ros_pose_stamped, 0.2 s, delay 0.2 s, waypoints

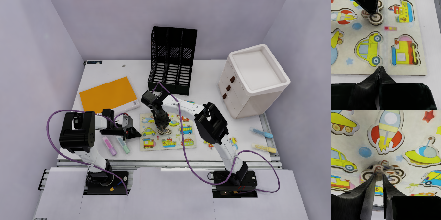R 262 42 35, 12 5 -99, 28 -96 -1, 12. L 225 163 24, 6 -96 -29, -99 -9 11, 0. Camera -169 9 957, 51 2 -86, 0 -100 -2
right_pose: {position: {x: 0.2622, y: 0.0424, z: 0.0346}, orientation: {x: -0.988, y: -0.139, z: -0.063, w: 0.016}}
right_gripper: {position: 0.0121}
left_pose: {position: {x: 0.2253, y: 0.1632, z: 0.0241}, orientation: {x: 0.616, y: -0.515, z: 0.409, w: 0.434}}
left_gripper: {position: 0.0000}

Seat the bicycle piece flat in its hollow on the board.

right_pose: {position: {x: 0.2640, y: 0.0396, z: 0.0398}, orientation: {x: -0.988, y: -0.139, z: -0.066, w: 0.015}}
right_gripper: {position: 0.0000}
left_pose: {position: {x: 0.2204, y: 0.1678, z: 0.0136}, orientation: {x: 0.637, y: -0.518, z: 0.385, w: 0.422}}
